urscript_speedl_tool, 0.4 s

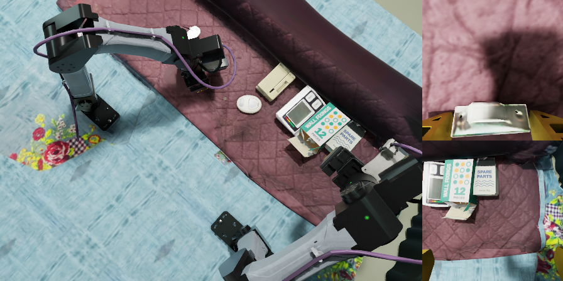R 306 734 46, 30 89 33, 74 0 -67, 93. L -40 1014 366, 16 98 9, 33 3 -94, 57. Camera 1038, 0 99 16, 100 0 0

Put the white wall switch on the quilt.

speedl(in_tool([0.000, 0.000, 0.000, 0.00, 0.00, 0.00]), a=5) # right
rq_move(0) # right
speedl(in_tool([0.003, 0.001, -0.025, 0.00, 0.00, 0.00]), a=5) # left
rq_move(114) # left
